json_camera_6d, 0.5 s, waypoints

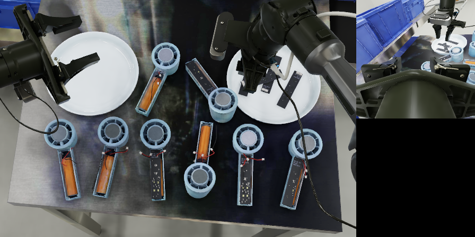R 134 -115 847, -12 15 98, -22 96 -18, 35. L -158 -127 716, 80 -38 46, 43 90 0, 54. Camera 859, 1 -35 -94
{"right": {"position": [0.134, -0.115, 0.847], "rotation": [0.968, 0.240, 0.078, -0.223, 0.959, -0.176], "gripper": 0.035}, "left": {"position": [-0.158, -0.127, 0.716], "rotation": [0.417, -0.195, -0.888, 0.426, 0.905, 0.001], "gripper": 0.054}}

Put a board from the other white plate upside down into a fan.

{"right": {"position": [0.155, -0.090, 0.908], "rotation": [0.934, -0.222, 0.280, 0.299, 0.915, -0.273], "gripper": 0.036}, "left": {"position": [-0.158, -0.127, 0.716], "rotation": [0.417, -0.193, -0.888, 0.425, 0.905, 0.003], "gripper": 0.054}}
